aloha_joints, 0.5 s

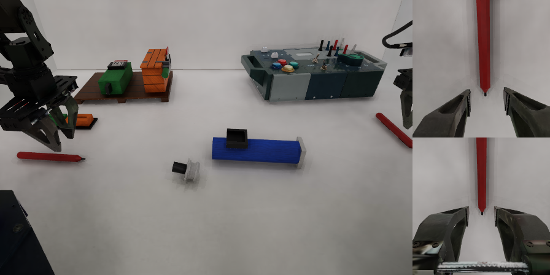R joints -19 14 38 -2 37 -17, 298 -395 54, -1 0 -100, -1 -100 0, 35. L joints 2 9 52 -2 28 -80, 251 300 54, 0 0 -100, 99 -10 0, 34. Camera -111 29 324, 80 1 -60, 0 -100 -1
[0.041, 0.164, 0.910, -0.031, 0.491, -1.400, 0.50, -0.335, 0.249, 0.662, -0.028, 0.646, -0.299, 0.51]

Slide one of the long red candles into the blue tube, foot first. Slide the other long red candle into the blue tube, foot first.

[0.031, 0.223, 0.914, -0.012, 0.438, -1.431, 0.52, -0.337, 0.281, 0.688, -0.030, 0.589, -0.297, 0.50]
